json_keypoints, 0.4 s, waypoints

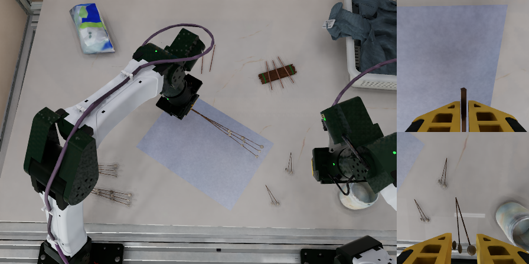R 191 -239 155, 21 1 -98, 4 -100 0, 18. L 364 64 79, 10 -16 -98, 82 -54 18, 3. Camera 0 -4 856, 35 5 -93, 3 -100 -4
{"right": {"points": [165.9, -240.5, 272.2, 190.3, -219.9, 154.9, 191.9, -258.3, 154.8]}, "left": {"points": [351.5, 83.2, 196.6, 373.4, 57.6, 80.9, 354.5, 70.0, 76.8]}}

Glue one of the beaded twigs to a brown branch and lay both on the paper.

{"right": {"points": [192.9, -134.7, 273.9, 245.1, -111.2, 168.0, 248.5, -130.9, 167.2]}, "left": {"points": [351.5, 83.2, 196.7, 372.2, 58.4, 80.7, 355.8, 69.2, 77.1]}}
